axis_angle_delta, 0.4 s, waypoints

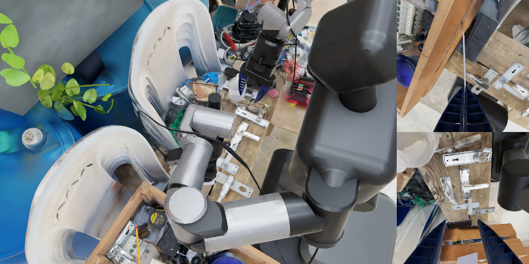R 237 -176 212, 6 41 -91, -97 22 3, 53. L 279 157 240, -6 24 -97, 41 -88 -24, 1. Camera 196 433 1295, 14 -36 -92, -94 -35 0

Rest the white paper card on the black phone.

right position: 0.0 0.0 0.0; rotation: -0.21 -0.11 -0.97 0.1; gripper: 5.4
left position: 0.9 1.9 -12.9; rotation: 0.59 0.26 -0.76 25.0; gripper: 0.0
